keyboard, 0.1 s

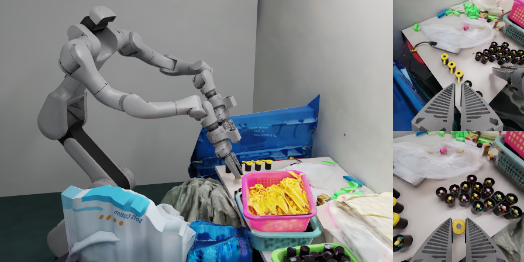R 195 859 1777, 49 85 -18, -34 0 -94, 29. L 191 761 1958, 48 84 -27, -50 0 -87, 14. Camera 907, 0 34 94, 100 0 0

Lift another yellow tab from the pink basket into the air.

R> f2 w1 x7 L> d1 r1 w1
